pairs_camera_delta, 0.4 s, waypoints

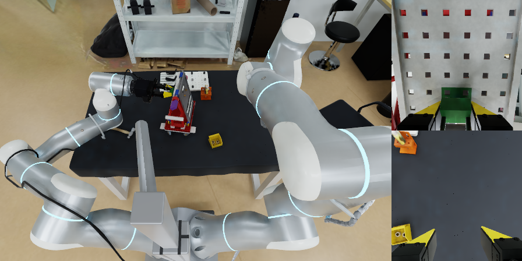R 281 -138 947, -5 39 92, 98 -14 11, 48. L -121 -186 1011, 99 14 -6, 14 -82 55, 30. Camera 965, 2 -55 -84

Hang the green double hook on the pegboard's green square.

R: position x=+0 y=+0 z=+0 rotation rx=+0.0 ry=+0.1 rz=+0.0 grip=+1 | L: position x=+0 y=+2 z=+2 rotation rx=-1.1 ry=+4.9 rz=-3.4 grip=-30
